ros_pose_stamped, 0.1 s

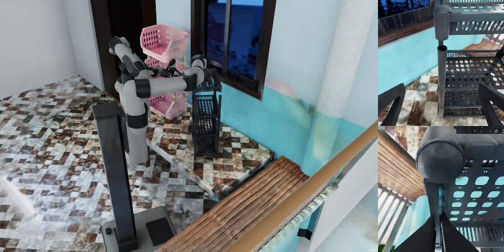R 487 157 551, 32 -10 -94, 31 95 0, 5. L 417 439 499, 88 -33 -34, -36 -93 0, 89. Camera -291 -1429 1482, 31 76 -56, 93 -38 0
right_pose: {position: {x: 0.4870, y: 0.1571, z: 0.5507}, orientation: {x: 0.156, y: 0.973, z: -0.026, w: 0.170}}
right_gripper: {position: 0.0048}
left_pose: {position: {x: 0.4173, y: 0.4385, z: 0.4993}, orientation: {x: 0.805, y: -0.147, z: 0.565, w: 0.105}}
left_gripper: {position: 0.0890}

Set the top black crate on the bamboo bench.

right_pose: {position: {x: 0.4900, y: 0.1509, z: 0.5506}, orientation: {x: 0.159, y: 0.972, z: -0.027, w: 0.170}}
right_gripper: {position: 0.0000}
left_pose: {position: {x: 0.4173, y: 0.4385, z: 0.4992}, orientation: {x: 0.805, y: -0.147, z: 0.565, w: 0.105}}
